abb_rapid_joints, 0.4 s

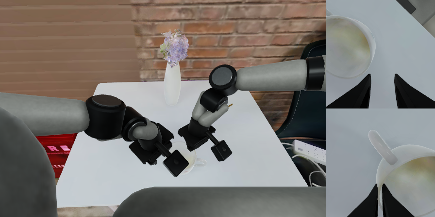R joints -70 36 -85 -105 -60 -56 -39, 342 -26 68, -9 11 -99, -61 78 14, 5. L joints -70 71 -95 -142 -22 16 -56, 287 80 107, 0 -17 -99, -67 73 -12, 30. Torso joints 569. Base. Camera 63 63 545, 69 1 -72, 0 -100 -1
T_ROB_R: MoveAbsJ [-70.4,35.7,-84.6,-104.8,-59.6,-55.6,-38.6], vmax, fine, tool0;
T_ROB_R: g_MoveTo 4.9;
T_ROB_L: MoveAbsJ [-70.3,70.5,-94.6,-141.5,-21.9,16.1,-56.2], vmax, fine, tool0;
T_ROB_L: g_MoveTo 30.4;
Set_torso [569.4];
Set_base [0.0,0.0,0.0];

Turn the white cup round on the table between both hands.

T_ROB_R: g_MoveTo 0.0;
T_ROB_L: MoveAbsJ [-72.7,60.7,-98.1,-140.0,-23.1,21.2,-55.5], vmax, fine, tool0;
Set_base [0.0,-0.1,0.0];
